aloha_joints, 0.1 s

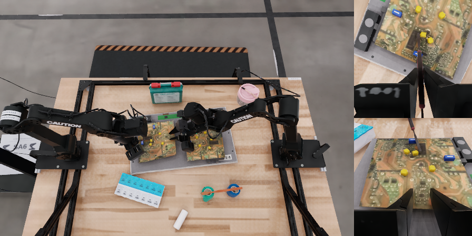R joints -13 115 57 20 -16 -13, 73 33 47, -9 80 -59, 99 11 0, 23. L joints 2 79 52 -47 -7 -26, 31 185 100, 13 -25 -96, -87 -49 1, 6. Camera -295 6 1027, 42 1 -91, 0 -100 -1
[0.034, 1.376, 0.901, -0.828, -0.119, -0.459, 0.08, -0.230, 2.009, 0.994, 0.355, -0.281, -0.219, 0.28]

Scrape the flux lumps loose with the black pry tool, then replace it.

[0.094, 1.419, 0.980, -0.862, -0.110, -0.402, 0.00, -0.230, 2.012, 1.003, 0.326, -0.279, -0.219, 0.28]
